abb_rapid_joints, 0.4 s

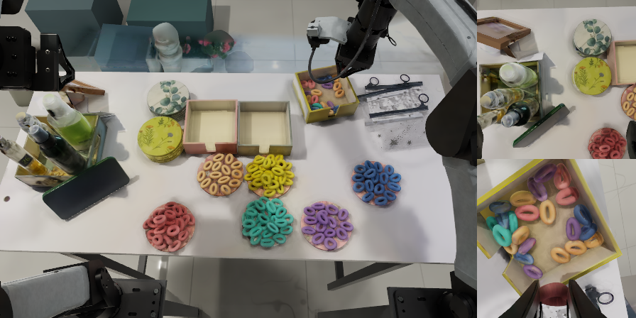R joints 18 142 142 -84 -4 -56, 468 -144 109, 6 10 -99, 96 -28 3, 20. L joints 13 76 98 -84 7 12, 273 352 325, 49 -1 -87, -1 -100 0, 98. Camera -23 52 679, 43 4 -90, 3 -100 -2
T_ROB_R: MoveAbsJ [18.0,142.3,141.7,-84.4,-4.5,-55.8], vmax, fine, tool0;
T_ROB_R: g_MoveTo 20.1;
T_ROB_L: MoveAbsJ [13.0,76.2,98.3,-83.6,6.8,11.8], vmax, fine, tool0;
T_ROB_L: g_MoveTo 98.2;

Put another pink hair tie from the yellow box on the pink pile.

T_ROB_R: MoveAbsJ [22.7,135.3,128.0,-77.8,-4.5,-47.9], vmax, fine, tool0;
T_ROB_R: g_MoveTo 16.5;
